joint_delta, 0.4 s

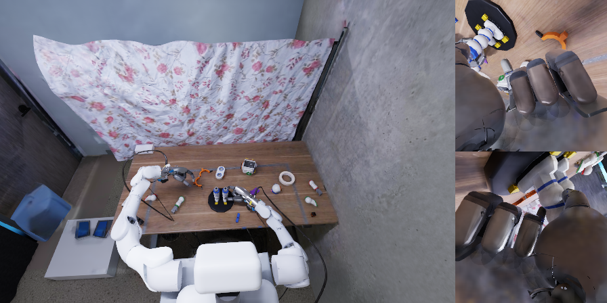R joints -48 -25 -23 -66 -16 43 9, 525 -22 71, 1 91 -42, -100 -1 -6, 33, tips -46 -134 237, -46 -177 241, -20 -140 138, -1 -142 133, 16 -149 128. L joints 12 53 41 -69 -9 -23 -56, 556 201 188, -50 -42 -76, 87 -22 -45, 47, tips -90 134 214, -89 195 219, -43 152 124, -25 150 119, -8 162 111. Camera -118 13 1284, 65 -4 -76, -6 -100 1

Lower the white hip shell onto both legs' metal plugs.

R504500499512504508505516t497506501i497493502 L500500500500500500500502t500500500i500499500m500500500
